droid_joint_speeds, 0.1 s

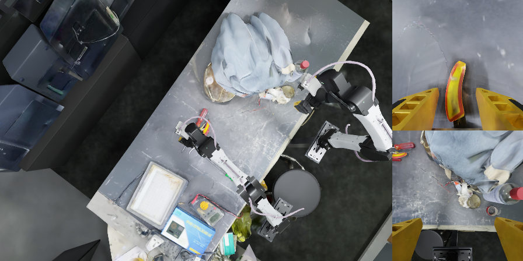R joints -14 78 98 -84 -6 -10, 278 -278 298, 44 1 -90, -2 -100 -2, 94. L joints -14 148 125 -34 -11 -11, 613 108 21, 58 6 -81, 1 -100 -7, 49. Camera 528 134 1356, 3 -5 -100, -85 -53 0

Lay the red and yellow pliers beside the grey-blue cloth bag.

[0.00, 0.00, 0.00, 0.00, 0.00, 0.00, 0.00, 0.00, -0.01, -0.01, 0.01, 0.01, -0.02, 0.91]
